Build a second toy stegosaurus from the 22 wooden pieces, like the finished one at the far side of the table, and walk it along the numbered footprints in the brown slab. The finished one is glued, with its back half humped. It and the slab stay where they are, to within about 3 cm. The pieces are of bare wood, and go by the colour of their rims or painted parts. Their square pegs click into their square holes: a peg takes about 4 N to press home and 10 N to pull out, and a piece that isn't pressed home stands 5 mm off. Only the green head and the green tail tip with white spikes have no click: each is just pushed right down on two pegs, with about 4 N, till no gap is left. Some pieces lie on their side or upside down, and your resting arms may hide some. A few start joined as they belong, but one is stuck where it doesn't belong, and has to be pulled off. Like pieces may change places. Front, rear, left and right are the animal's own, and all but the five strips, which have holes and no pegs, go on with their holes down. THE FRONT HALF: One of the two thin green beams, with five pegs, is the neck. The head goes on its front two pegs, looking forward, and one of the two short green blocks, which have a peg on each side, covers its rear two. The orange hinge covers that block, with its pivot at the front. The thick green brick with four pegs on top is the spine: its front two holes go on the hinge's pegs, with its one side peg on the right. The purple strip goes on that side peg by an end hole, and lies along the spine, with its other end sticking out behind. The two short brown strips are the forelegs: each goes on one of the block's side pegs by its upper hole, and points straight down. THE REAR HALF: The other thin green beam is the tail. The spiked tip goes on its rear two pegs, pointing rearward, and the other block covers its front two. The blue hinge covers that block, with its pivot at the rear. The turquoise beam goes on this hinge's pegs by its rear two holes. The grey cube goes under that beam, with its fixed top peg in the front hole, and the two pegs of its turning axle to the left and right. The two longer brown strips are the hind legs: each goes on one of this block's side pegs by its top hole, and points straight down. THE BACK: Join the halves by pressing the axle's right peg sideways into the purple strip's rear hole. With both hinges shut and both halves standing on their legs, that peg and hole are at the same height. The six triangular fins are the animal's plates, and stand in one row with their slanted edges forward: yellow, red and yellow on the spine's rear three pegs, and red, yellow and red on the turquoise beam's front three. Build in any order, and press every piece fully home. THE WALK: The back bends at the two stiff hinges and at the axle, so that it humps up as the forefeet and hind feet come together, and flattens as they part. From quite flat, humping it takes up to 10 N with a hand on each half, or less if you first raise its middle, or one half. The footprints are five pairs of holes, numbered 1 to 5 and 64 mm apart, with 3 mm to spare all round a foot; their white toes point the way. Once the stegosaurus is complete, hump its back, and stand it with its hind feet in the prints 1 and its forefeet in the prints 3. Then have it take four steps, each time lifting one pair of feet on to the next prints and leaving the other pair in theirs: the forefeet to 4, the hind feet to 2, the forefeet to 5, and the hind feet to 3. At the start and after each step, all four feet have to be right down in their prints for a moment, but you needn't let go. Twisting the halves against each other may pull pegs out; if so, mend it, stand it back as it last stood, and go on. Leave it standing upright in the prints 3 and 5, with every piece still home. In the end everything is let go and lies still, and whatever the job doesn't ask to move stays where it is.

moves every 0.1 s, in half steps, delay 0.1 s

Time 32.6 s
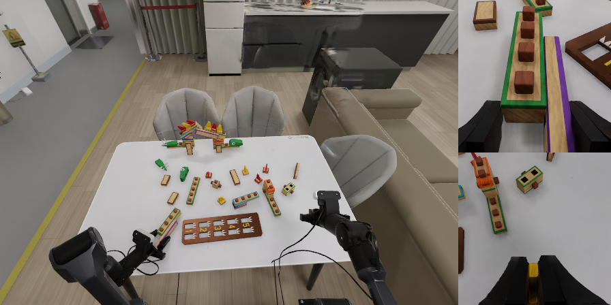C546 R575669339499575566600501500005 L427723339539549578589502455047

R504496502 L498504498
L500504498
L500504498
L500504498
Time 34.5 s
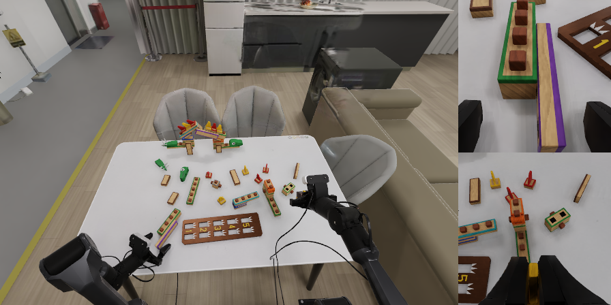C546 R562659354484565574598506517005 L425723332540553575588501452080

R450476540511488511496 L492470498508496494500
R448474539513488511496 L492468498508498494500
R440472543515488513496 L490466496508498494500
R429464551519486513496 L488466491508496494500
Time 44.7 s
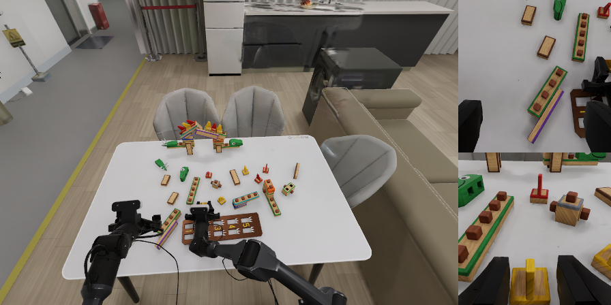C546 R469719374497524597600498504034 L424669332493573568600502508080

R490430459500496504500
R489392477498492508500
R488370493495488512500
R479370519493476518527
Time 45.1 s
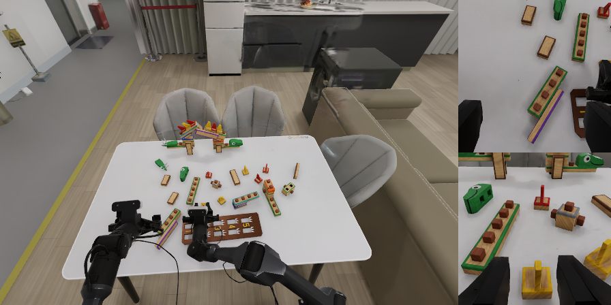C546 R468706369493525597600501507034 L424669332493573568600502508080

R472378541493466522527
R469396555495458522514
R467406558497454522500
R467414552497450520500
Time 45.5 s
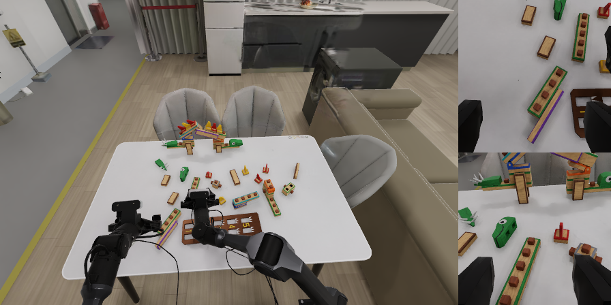C546 R465689379474526593596514523060 L424669332493573568600502508080

R470420545495448520500
R482426535491448514500
R494432530488448509500
R519448523480452501500
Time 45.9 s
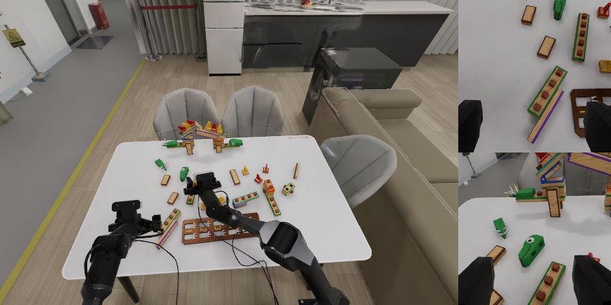C546 R463681388449528582586522546060 L424669332493573568600502508080

R537458518474456495500
R556474509473466489500
R566484503473476487500
R556488497473486489500
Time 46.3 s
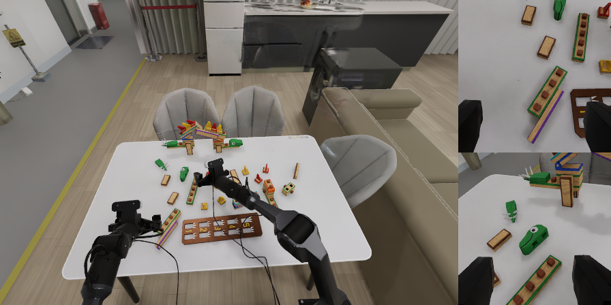C546 R473680392437543565577522560060 L424669332493573568600502508080

R558492497475494489500
R562492497476500491500
R568492499476502491500
R572492498476506491500
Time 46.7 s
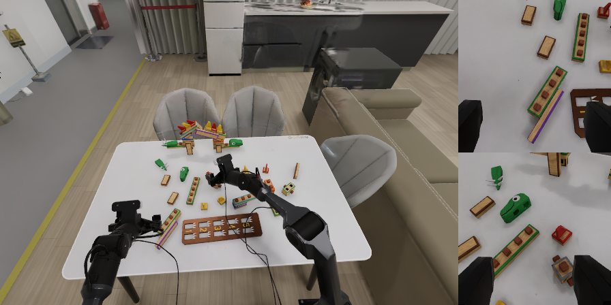C546 R486684393443559557578519559060 L424669332493573568600502508080

R574494496476508491500
R572494496476508493500
R544488494482506499500
R544490492482508499500
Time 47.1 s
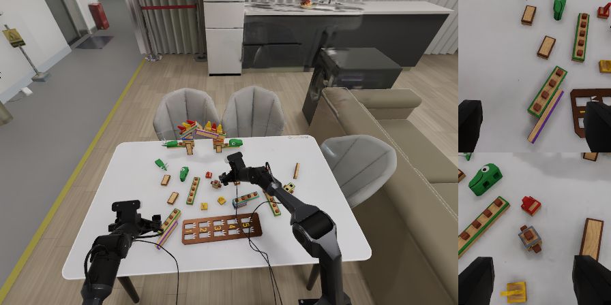C546 R500687393453571551582516555060 L424669332493573568600502508080

R551492489482510497500
R563496487480512495500
R545492488484510499500
R545498484482510499500
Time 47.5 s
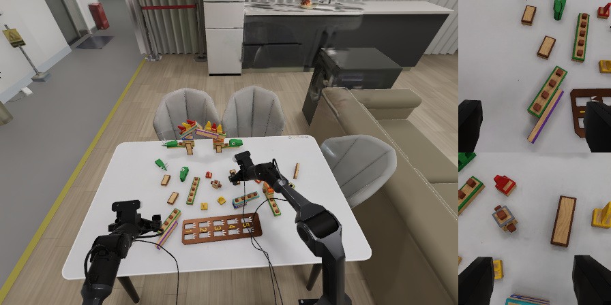C546 R512688393461579548586512550060 L424669332493573568600502508080

R551504481480512497500
R563508477476514493500
R545506480480510497500
R545510476480510497500
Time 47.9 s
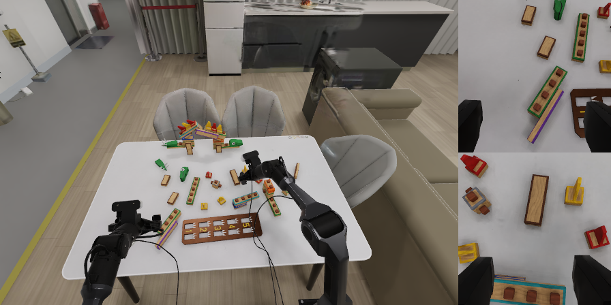C546 R523690392471585544590508543060 L424669332493573568600502508080

R551512475480512497500
R564516471476514493500
R545514474480512497500
R543522472478512497500
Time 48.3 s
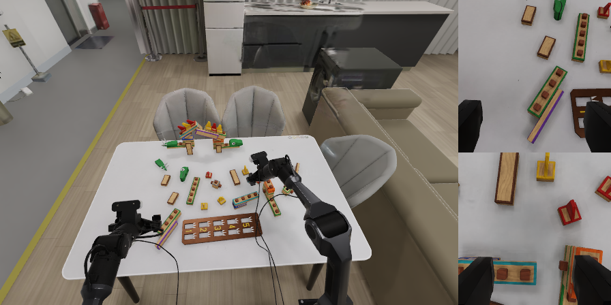C546 R534691391481590540593503538060 L424669332493573568600502508080

R546530468478512497500
R558538465474514495500
R538530470480512497500
R529540471480510499500
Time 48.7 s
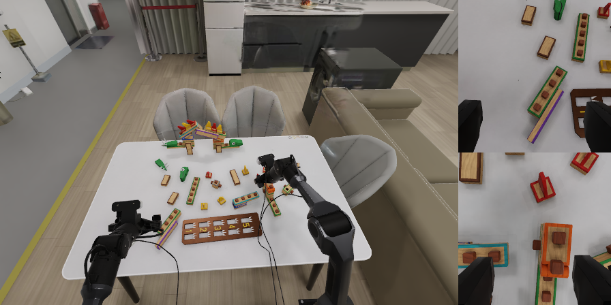C546 R544695389489593535595499532060 L424669332493573568600502508080

R523550473480510501500
R521554473480508501500
R513558477484508503500
R501560480486506503500
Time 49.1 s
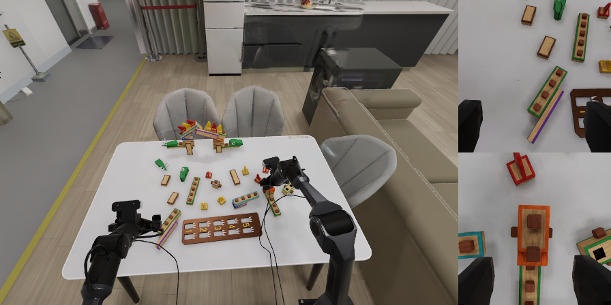C546 R550700387494595531596497529060 L424669332493573568600502508080

R495556484486506505500
R491550486486504505500
R489544483488504507500
R489540483488504507500
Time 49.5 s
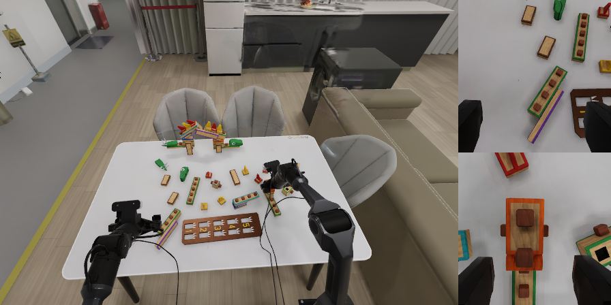C546 R551705387495595530596496528060 L424669332493573568600502508080

R489538483488504507500
R489538483488504507500
R487540481488504507500
R487534481490504507500
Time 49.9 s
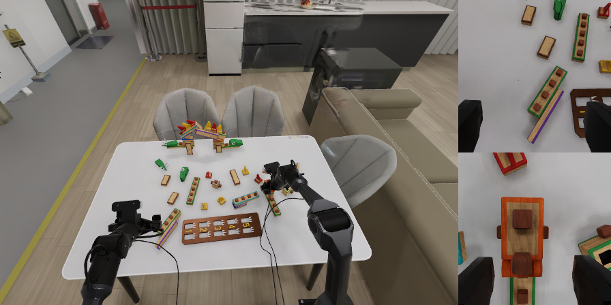C546 R551708387495595530596496528060 L424669332493573568600502508080

R487528481490504507500
R487524481490504507500
R487522481488504507500
R487520481488504507500
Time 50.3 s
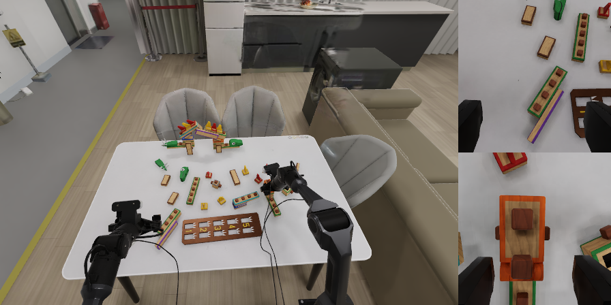C546 R551710387495595530596496528060 L424669332493573568600502508080

R489518483490504505500
R491510486492502506500
R495506490494502504500
R496504494
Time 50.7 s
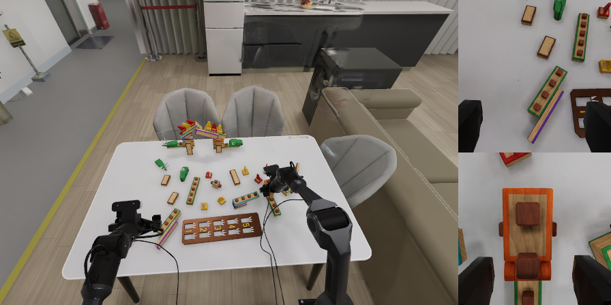C546 R550711386493596526596500527060 L424669332493573568600502508080

R498502496
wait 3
R498510504
R494520506
R494518506
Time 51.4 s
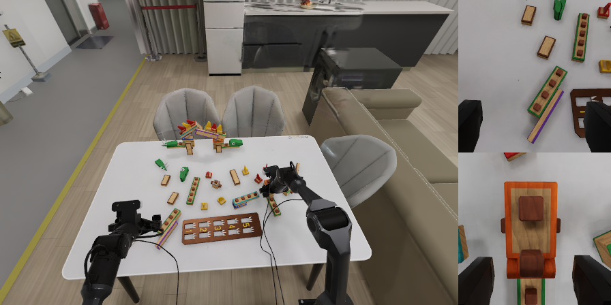C546 R550713385493597524596500526060 L424669332493573568600502508080

R494518510
R493518512
R491518512
R492518510
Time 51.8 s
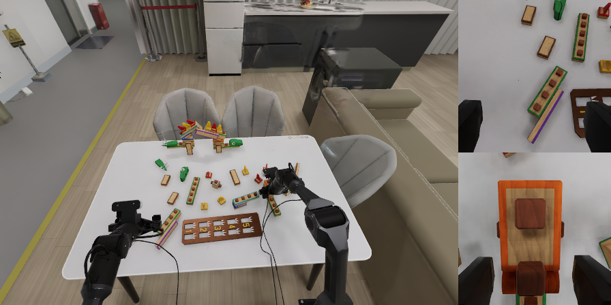C546 R550717386493597524597500526060 L424669332493573568600502508080

R492514510
R490514509
R490514509
R492508508
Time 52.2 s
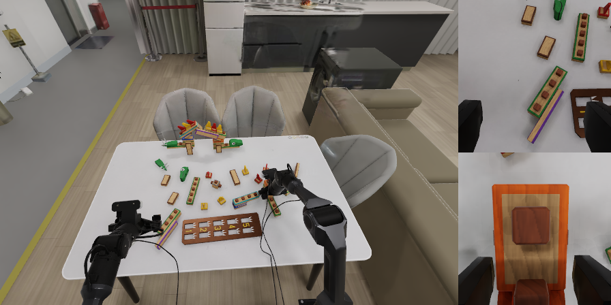C546 R550719386493597524597500526060 L424669332493573568600502508080

R494502508
R494496508
R494496506
R494496506
R494496506
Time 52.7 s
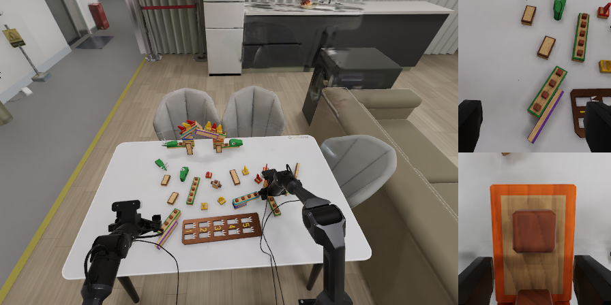C546 R549720386493597524597500526060 L424669332493573568600502508080

R496496506
R498498504
hold
hold
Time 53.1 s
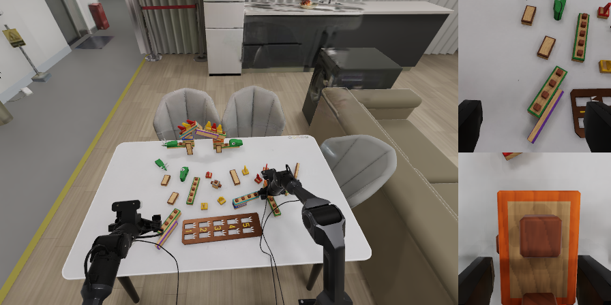C546 R549720387493597525596500526060 L424669332493573568600502508080

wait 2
R500498500500500500460
R500498500500500500460
R500488500500500500460
R500478500500500500470
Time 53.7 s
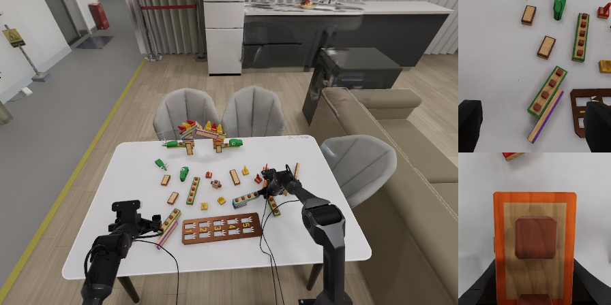C546 R549720387493597525596500526031 L424669332493573568600502508080

R508448496500506500470
R514420493500512500470
R531400480500526502490
R548392468498536502490
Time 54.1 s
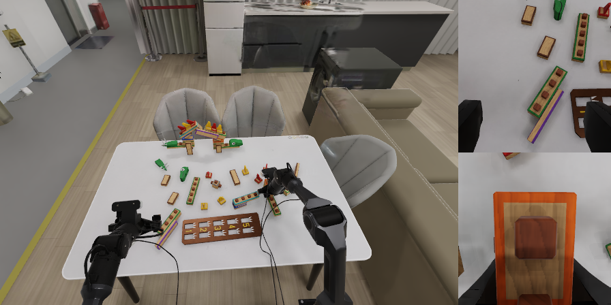C546 R549713385494597523598501521031 L424669332493573568600502508080

R560410461498544500490
R566430455496548500490
R565454451496550500490
R565468447494550498490
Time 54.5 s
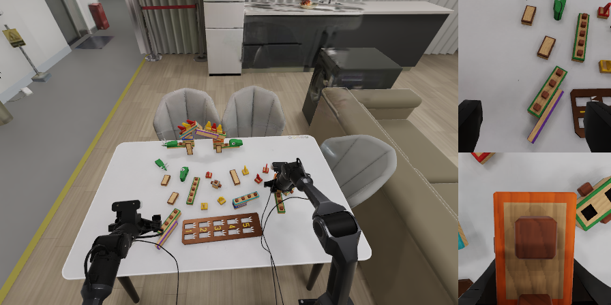C546 R557700380499597523600502496031 L424669332493573568600502508080

R565478445494550498490
R565482445496550498490
R563490443496550498490
R563496443496550496490
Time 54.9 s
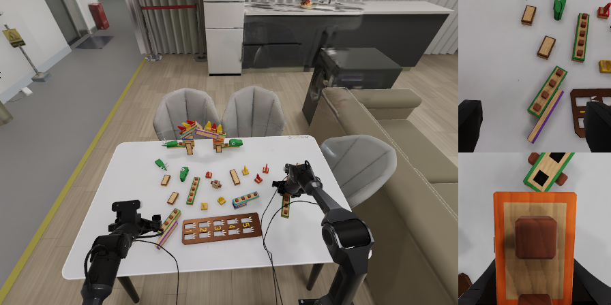C546 R565697372505598521595502468031 L424669332493573568600502508080

R563504443496548496490
R563510441498548496490
R561520441498548496490
R559524443500550494490
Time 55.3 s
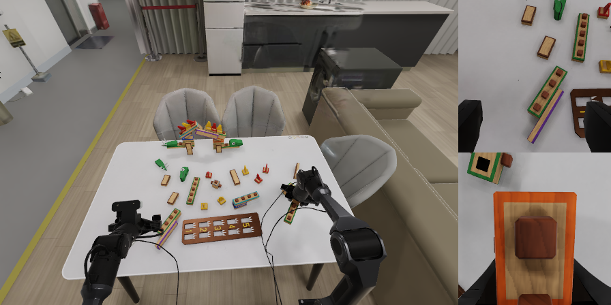C546 R573697362511598519583502444031 L424669332493573568600502508080

R557536445500548494490
R555544445500546494490
R551554448500540494490
R546560452498536494490
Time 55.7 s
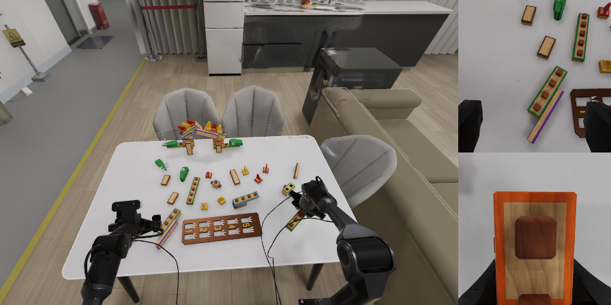C546 R579703353516597517565502424031 L424669332493573568600502508080

R538562462498526494490
R530560469498518494490
R523544479496510494490
R521542483494506496490
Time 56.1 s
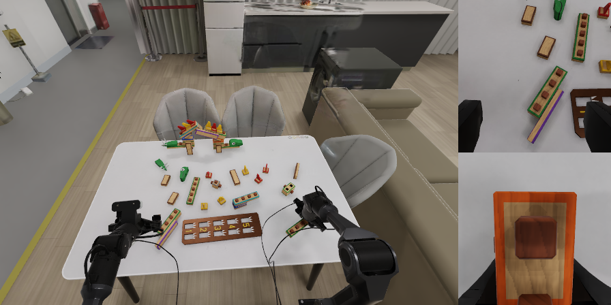C546 R582710349519597517554504416031 L424669332493573568600502508080

R519542485492502496490
R517542485490500496490
R517542485490500494490
R519540485490500494490
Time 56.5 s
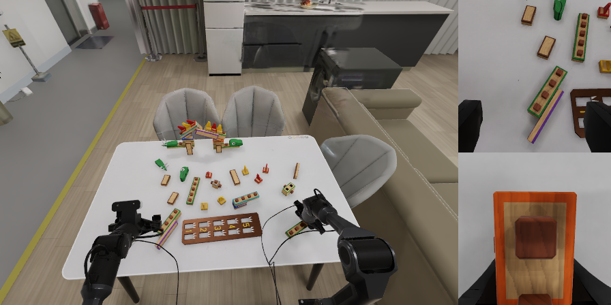C546 R583713349519597518553505416031 L424669332493573568600502508080

R519538485490500494490
R517534485488500493490
R517534485488500495490
R519536485488500495490
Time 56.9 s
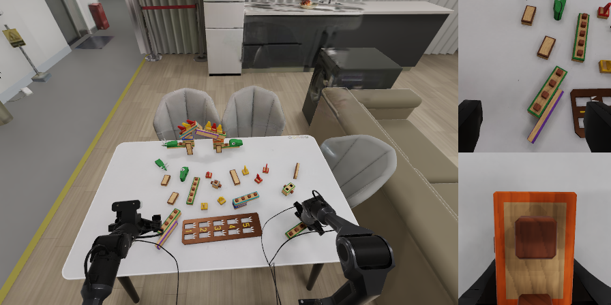C546 R583716349519596518553505415031 L424669332493573568600502508080

R519532485490500496490
R517528483490500494490
R517524483490500494490
R515522483488498493490
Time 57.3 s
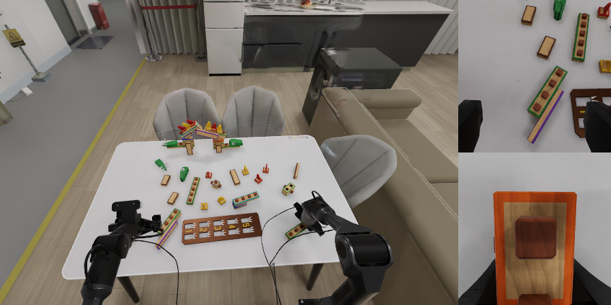C546 R584717349520596518552505415031 L424669332493573568600502508080

R513520483488498495490
R513520483488498495490
R513516485490498496490
R511510487492498496490
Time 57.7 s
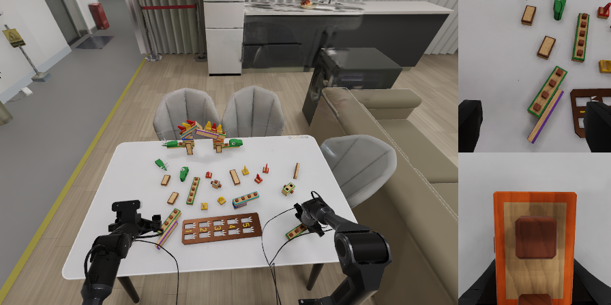C546 R584719348520597516552503415031 L424669332493573568600502508080

R506506490494498498490
R502502494
R502502496
hold
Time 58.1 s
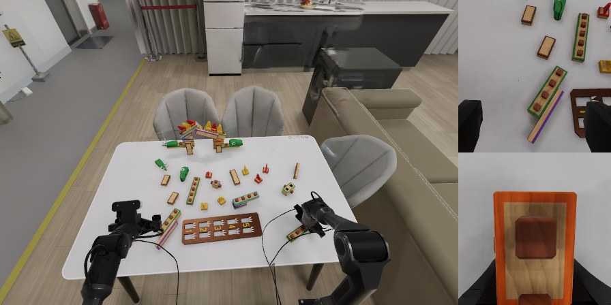C546 R585720348521597515554501416031 L424669332493573568600502508080

hold
R500500498500502500531
R500500500500500500531
R498492498500500500525 L503484524500504500500
